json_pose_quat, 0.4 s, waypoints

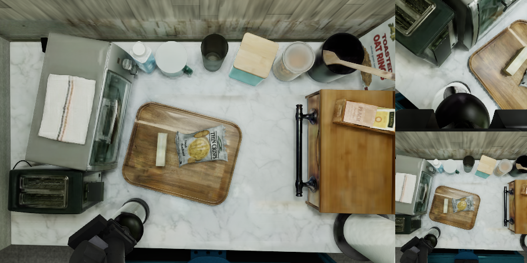R 246 255 239, 36 28 -89, 62 -79 1, 21. Camera 510 38 1059, 4 1 -100, 1 -100 -1
{"arm": {"position": [0.246, 0.255, 0.239], "rotation": [0.073, -0.918, -0.319, -0.222], "gripper": 0.021}}

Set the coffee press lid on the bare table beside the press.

{"arm": {"position": [0.239, 0.176, 0.245], "rotation": [0.061, -0.938, -0.239, -0.244], "gripper": 0.011}}
